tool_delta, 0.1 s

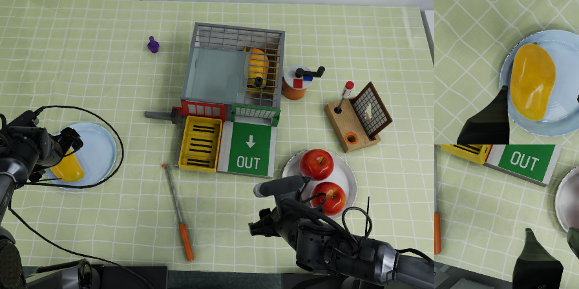R 124 734 151, -10 91 41, 97 0 24, 43. L -376 766 287, -20 95 25, 74 -2 67, 83. Camera 850, 0 92 38, 100 0 0

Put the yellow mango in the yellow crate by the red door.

R500500500500500500499 L496497523502499501501
